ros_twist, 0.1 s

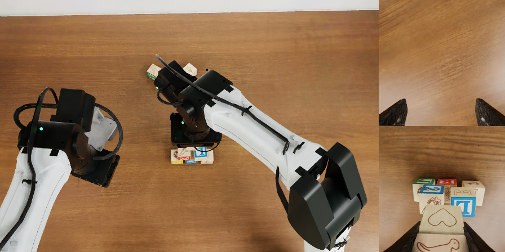R 308 7 117, 5 5 -100, 2 -100 -5, 31. L 244 215 135, 12 -5 -99, -37 -93 0, 66. Camera 18 45 888, 39 -4 -92, -3 -100 3

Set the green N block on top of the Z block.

right_twist: {linear: {x: -0.003, y: -0.004, z: -0.042}, angular: {x: -0.08, y: 0.14, z: 0.00}}
right_gripper: {position: 0.020}
left_twist: {linear: {x: 0.000, y: 0.000, z: 0.000}, angular: {x: 0.00, y: 0.00, z: 0.00}}
left_gripper: {position: 0.066}
